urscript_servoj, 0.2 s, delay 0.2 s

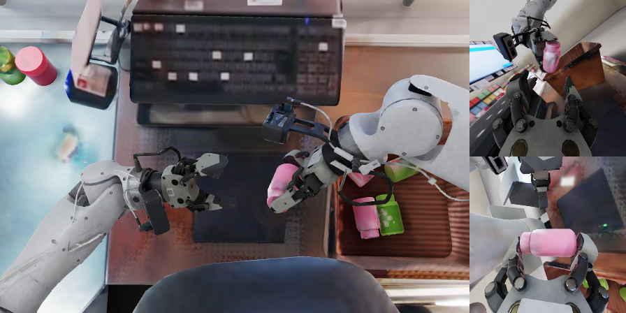R joints -137 41 137 -109 49 -22 53, 311 -77 250, -27 66 -70, 70 -36 -61, 97. L joints 63 -52 -44 -91 101 -22 62, 325 15 230, -5 -95 30, -76 -16 -63, 65. Camera 193 7 958, 24 -1 -97, -4 -100 0
servoj([-2.3944, 0.7205, 2.3883, -1.9105, 0.8569, -0.3773, 0.9315]) # right
rq_move(49) # right
servoj([1.0937, -0.9133, -0.7766, -1.5827, 1.7699, -0.3819, 1.0866]) # left
rq_move(117) # left

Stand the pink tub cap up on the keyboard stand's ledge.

servoj([-2.4573, 0.7792, 2.4177, -1.9005, 0.9034, -0.3484, 0.8380]) # right
rq_move(106) # right
servoj([1.0711, -0.9579, -0.7534, -1.5661, 1.8016, -0.3639, 1.1003]) # left
rq_move(118) # left
